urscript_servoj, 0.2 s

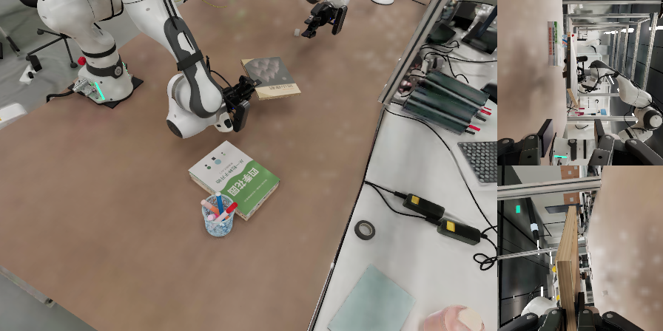R joints -17 28 5 -131 95 98 -64, 541 -367 155, 33 94 -6, -10 -3 -99, 13. L joints -10 51 -14 -91 -90 105 52, 571 32 178, -16 -99 0, 1 0 100, 51. Camera 858 -1155 848, -21 54 -81, 89 45 7
servoj([-0.2926, 0.4942, 0.0901, -2.2880, 1.6529, 1.7045, -1.1161]) # right
rq_move(217) # right
servoj([-0.1773, 0.8912, -0.2528, -1.5896, -1.5794, 1.8313, 0.9042]) # left
rq_move(107) # left

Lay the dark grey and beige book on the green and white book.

servoj([-0.3721, 0.3563, 0.0243, -2.5023, 1.7960, 1.7491, -1.1731]) # right
rq_move(254) # right
servoj([-0.1742, 0.8804, -0.2527, -1.6035, -1.5774, 1.8267, 0.9148]) # left
rq_move(108) # left
